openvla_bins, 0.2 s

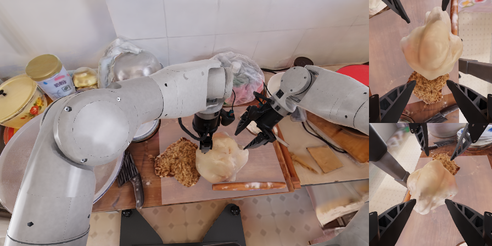R 202 61 720, -54 68 50, -29 -71 65, 65. L 60 64 707, 0 67 74, 1 74 -67, 68. Camera 781, 0 -50 -87

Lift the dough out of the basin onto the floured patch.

154 134 149 128 125 125 199 157 137 151 127 125 124 208
